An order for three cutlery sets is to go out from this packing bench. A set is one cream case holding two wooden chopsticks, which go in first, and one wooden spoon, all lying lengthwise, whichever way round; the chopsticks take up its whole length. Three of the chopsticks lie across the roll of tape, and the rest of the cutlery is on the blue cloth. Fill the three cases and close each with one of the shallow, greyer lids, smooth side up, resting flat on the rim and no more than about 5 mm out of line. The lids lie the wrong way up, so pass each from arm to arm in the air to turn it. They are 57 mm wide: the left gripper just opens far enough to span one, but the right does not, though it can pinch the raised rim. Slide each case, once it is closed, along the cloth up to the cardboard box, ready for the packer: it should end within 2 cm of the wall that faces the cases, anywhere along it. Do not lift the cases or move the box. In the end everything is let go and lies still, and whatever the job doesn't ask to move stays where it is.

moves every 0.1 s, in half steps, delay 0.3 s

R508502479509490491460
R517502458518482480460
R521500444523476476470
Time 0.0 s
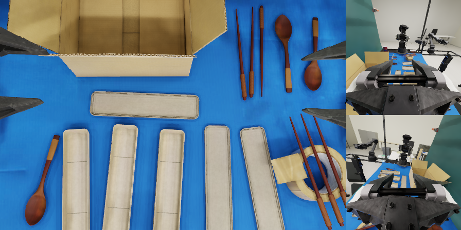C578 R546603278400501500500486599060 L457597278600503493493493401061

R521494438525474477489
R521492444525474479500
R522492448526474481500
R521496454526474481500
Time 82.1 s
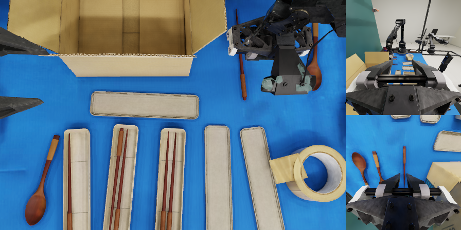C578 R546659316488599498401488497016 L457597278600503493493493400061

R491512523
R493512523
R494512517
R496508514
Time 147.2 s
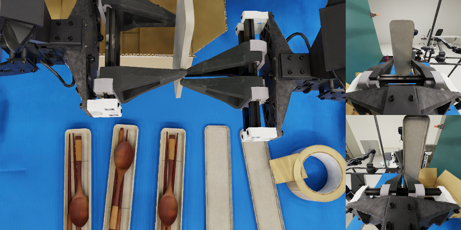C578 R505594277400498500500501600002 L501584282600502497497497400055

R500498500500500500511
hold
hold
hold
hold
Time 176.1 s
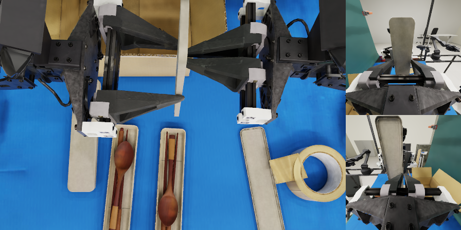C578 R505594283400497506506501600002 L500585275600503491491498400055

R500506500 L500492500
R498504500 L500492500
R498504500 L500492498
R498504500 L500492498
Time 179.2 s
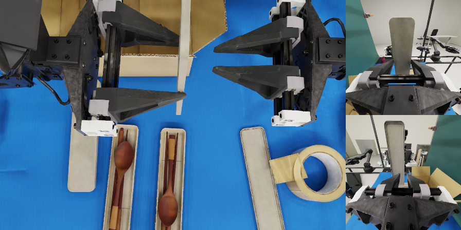C578 R516593281400500504504499600017 L499583275600503491491499400055

R526518451523482476500 L475524459523514527490
R529516441529476473500 L471526450529516531490
R529516437529474473500 L472518446529520529490
R529522443531476473500 L473520453529520527490
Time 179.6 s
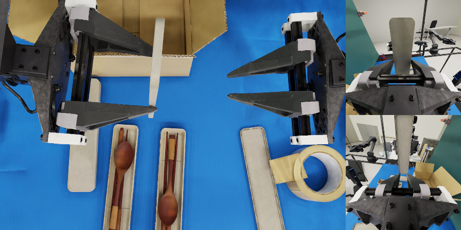C578 R520597273401516496494486599017 L492585270598516486485508402055

R530526449531476473500 L473522457527520529490
R528528453531474475500 L475526459527520529490
R529530459531474475500 L474528463527520527490
R527534461529474475500 L476532465527522527490
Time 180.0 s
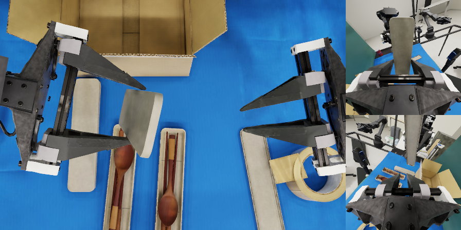C578 R526602264407534486476471593017 L486590262591537480470523407055

R526538463529474475500 L477538469527522527490
R526544467529474475500 L477542471527522527490
R526548469529472475500 L479548471527522527490
R526552471529472475500 L479550473527522527490
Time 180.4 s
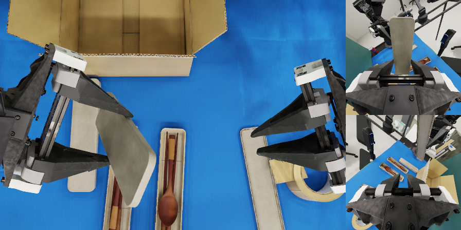C578 R531607259416551480457459580017 L481596257580555477454533417055

R525552473527472473500 L481554476527524529490
R525554475527472473500 L480558480527524529490
R523556478527472473500 L480560482525524529490
R522558480527472475500 L480560484525524529490
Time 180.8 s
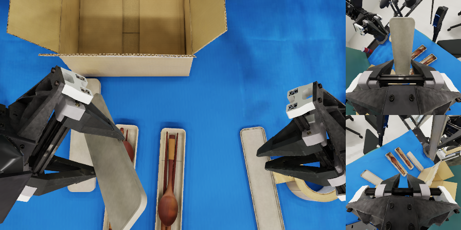C578 R536615255429566478438454563017 L476605253567571478437538432055

R522558484527470475500 L482562482525526529490
R522562486525468475500 L482564486525526529490
R521564488525470473500 L483566488523526529490
R519564490523470472500 L485568488521526531490
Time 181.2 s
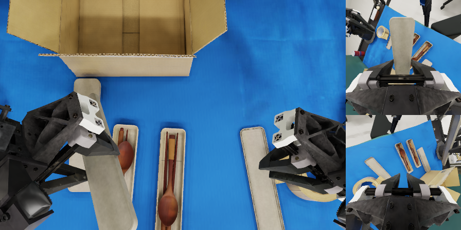C578 R539625253444580480422456543017 L472615252550584482422536449055

R519564490523470472500 L485568490521526531490
R517566492522468470500 L487570490521526531490
R517566492522468470500 L485572490521526531490
R515566494520468470500 L487572492518528532490
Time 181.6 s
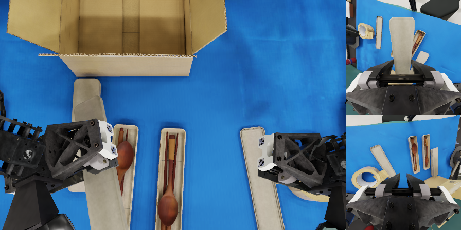C578 R542635253461591484409465522017 L469627251532594488409527468055

R513564495518468470500 L489572495516526532490
R511572495515474474500 L492566497514524532490
R510574497510480479500 L492556497513522528490
R508566497508484485500 L494546495509518523490
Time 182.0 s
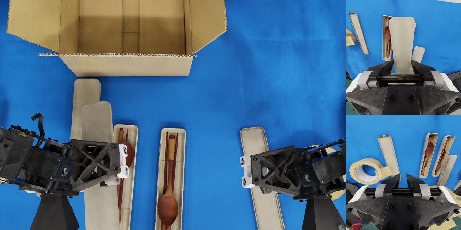C578 R543646253480598490402480500017 L467639251513599495402512487055

R506540497503490490500 L496528496506510515490
R506516497500494496500 L496528496505506511490
R506502497 L496530496503506508490
R506500497 L498530496501506508490
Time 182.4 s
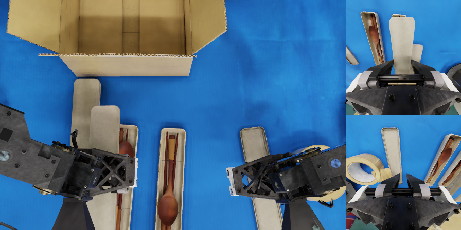C578 R543657253491599494401491490017 L466647252499600501400499498055

R508500497 L498526496501506506490
R508500499 L498524498501504506490
R508500499 L496520496501502506490
R508500501 L496520498501502506490
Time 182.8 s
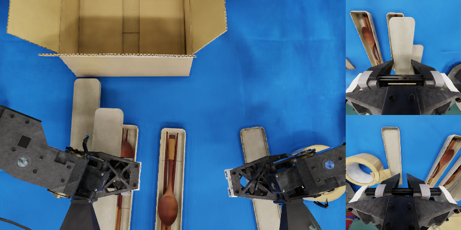C578 R543657253491599494401490490017 L466652252495600503400495502055

R506500501 L498518498502502504490
R506500501 L498518496502504504490
R506500501 L498514498
R504502500 L496508498
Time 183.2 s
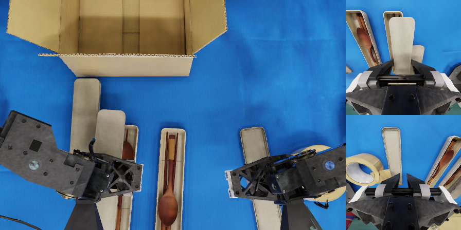C578 R543657252491599493401490489017 L466655252493600503400493503055

L496502498
L494502497
L496500496
L496500498
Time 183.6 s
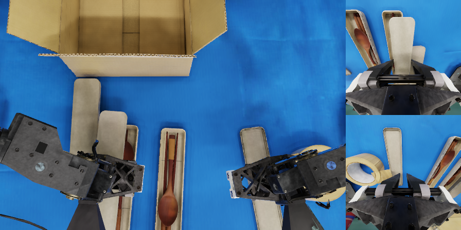C578 R544657252492599493401491489017 L466657251493600504400493504055

hold
hold
hold
hold
hold
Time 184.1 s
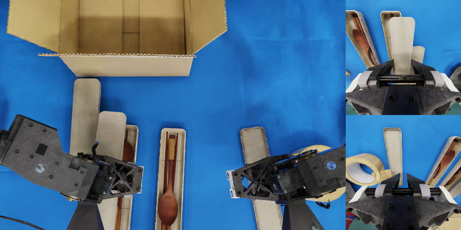C578 R544657252492599493401491489017 L466657251492600504400491505055

hold
L510504487499498494490
L521506474497498488490
L526508467498498484490
L524506469498498484490
L519506474500498486490
L512510487499498492490
L507512495
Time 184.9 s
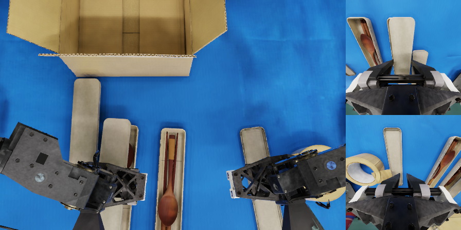C578 R544657252492599493401491489017 L469658247499600503400499504055

L502510500
L500514502502500500490
L498516504
L498514502
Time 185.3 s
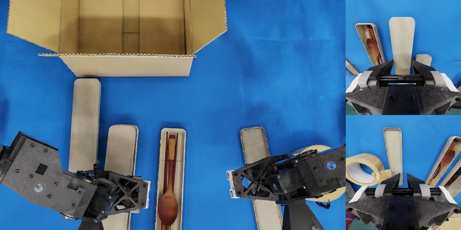C578 R544657252492599493401491489017 L471660245503600502400503504055

L496516502502498504490
L496518502
L498512502
L500504500
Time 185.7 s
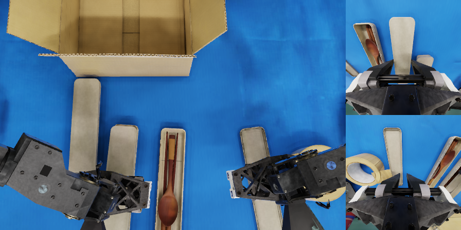C578 R544657252492599493401491489017 L471662245502600503400502504055

hold
hold
hold
R498516504503500490500 L500500500500498498514
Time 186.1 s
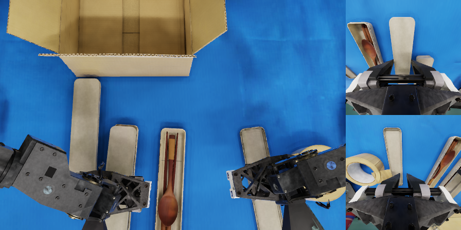C578 R544657252492599493401491489017 L470663245501600504400501504055

R495532507504500480500 L500500500500498500507
R491542509505500474500 L498502500500500500505
R483542508505502476500
R486538502504502482500 L502504500
R490534501503500490500 L506504501
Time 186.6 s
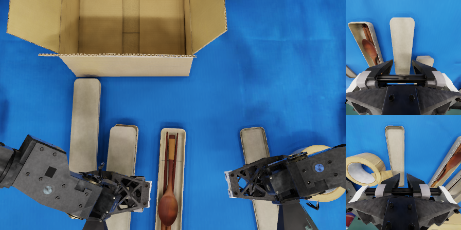C578 R545662253502600496401501488017 L471663245501600503400501503060

R492532499501500494500 L510508501
R492532499500500496500 L514506500
R492520499 L514506500
R490506499 L516504500
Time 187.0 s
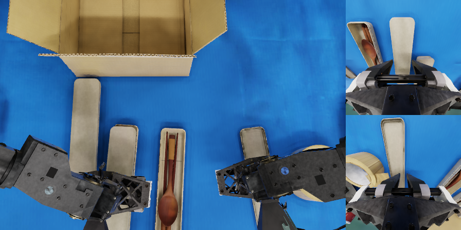C578 R545669254511599499401511489017 L471664245501600504400501503060

R490502499 L514502502
R488502499 L510500503
R490502499500500500483 L508498503
R490502499500500500483 L506498505
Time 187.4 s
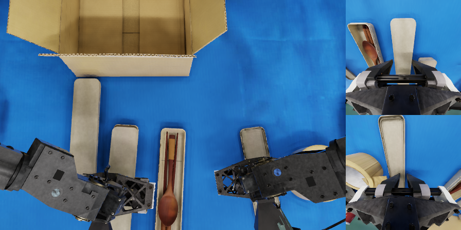C578 R545671254513599499401512489017 L472665244501600504400501503060

R494502499500500500494 L507498505
R498504500 L506500505
R498504500 L506498503
R496504500 L504500504
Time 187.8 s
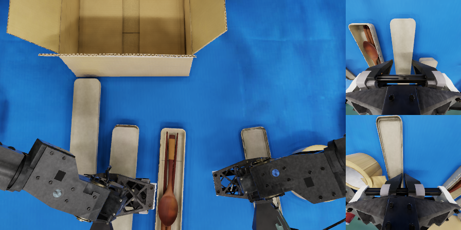C578 R544670254512599499401512489002 L473665244501600504400501504060

R498504500 L502498504
R498504502
R482488498500500502499
R462474496499500506499
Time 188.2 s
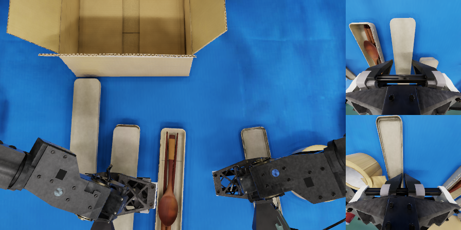C578 R544670254512599499401512489002 L473665245501600503400501503060

R446466494499500510499
R442468495498500514499
R456476497499500512499
R470472499499500508499
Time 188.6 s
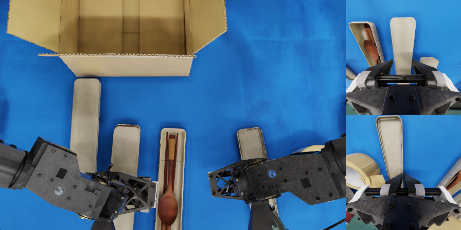C578 R539668253509600498401509489002 L473665245501600503400501503060

R480468500499500508499
R484464498499500508499
R484462498499500508499
R484460498499500508499
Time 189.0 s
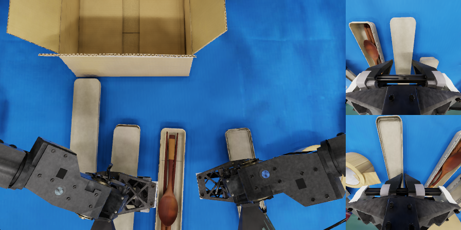C578 R534665252505600498401505489002 L473665245501600503400501503060

R486462498499500508499
R486464498497500508499
R486464498497500508499
R488466499497500508499
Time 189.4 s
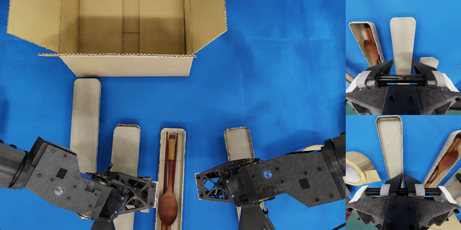C578 R533662252504600498401504488002 L473665245501600503400501503060

R488470499499500508499
R490476497499500506499
R490478499
R492478497
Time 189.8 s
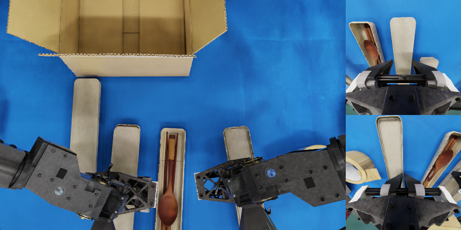C578 R533660252502600498401502488002 L473665245501600503400501503060

R492480499
R492480499
R494486497
R496490500
R498496500
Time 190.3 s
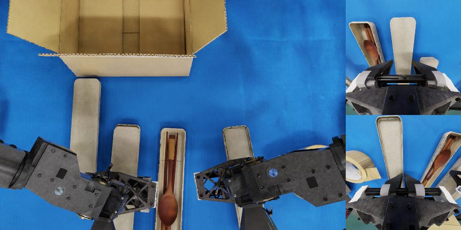C578 R532658252501600497401501488002 L473665245501600503400501503060

hold
hold
hold
hold
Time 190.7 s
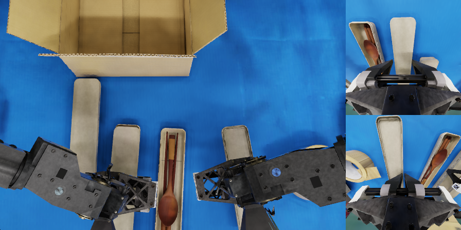C578 R531657252500600497401500488002 L473665245501600503400501503060

L500500498500500500485
L500504498500500500485
L502502498500500500491
L500502498500500500492
L500504500500500500492
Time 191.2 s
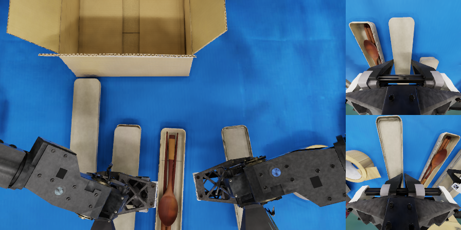C578 R531657252500600497401500488002 L473665245501600503400501503055

L502514498
L502516498
L499518510
L496518522
L493514543
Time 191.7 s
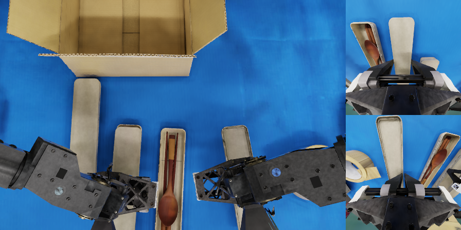C578 R531657252500600497401500488002 L474665244502600503400502504055

L487514563
L487512575501496506490
L485512577502496504490
L486510573
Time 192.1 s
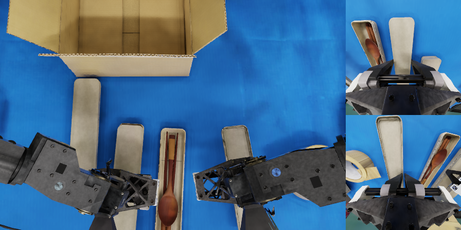C578 R531657252500600497401500488002 L474665248503600502400503505055

L487510565
L489510545
L487514539
L488514535
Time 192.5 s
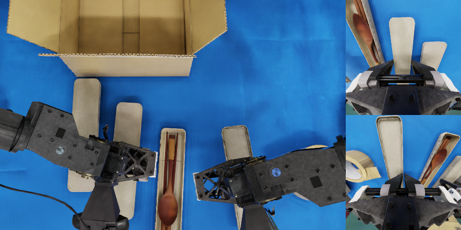C578 R531657252500600497401500488002 L473665260503600503400503504055

L486516535
L488514535501498506490
L487514525
L485514522501498506490
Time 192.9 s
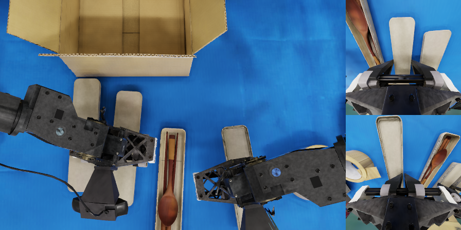C578 R531657252500600497401500488002 L473665265504600502400504504055

L486514520
L485514524
L487514527
L487512525
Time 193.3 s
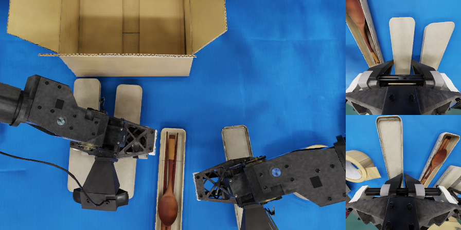C578 R531657252500600497401500488002 L473665268503600502400503504055

L486512517
L486514513
L487514509
L487512507
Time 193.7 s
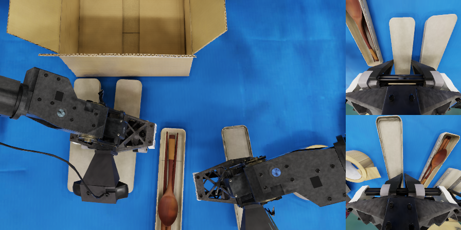C578 R531657252500600497401500488002 L473665271503600502400503503055

L500500500500500500490
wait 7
R500470502497510510499 L500502500500500500514
R500440502492518517499 L500500500500500500508
R504434504492518519499 L500500500500500500506
R509434509492520519499
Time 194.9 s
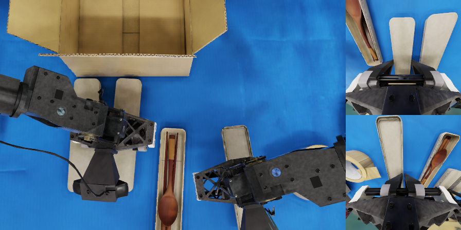C578 R531656252499600497401498490002 L473665271503600502400503503055

R511432513490524521499
R511448511492520517499
R510448515490522517499 L498482498500500498500
R512442521488526521499 L498464498498500496500
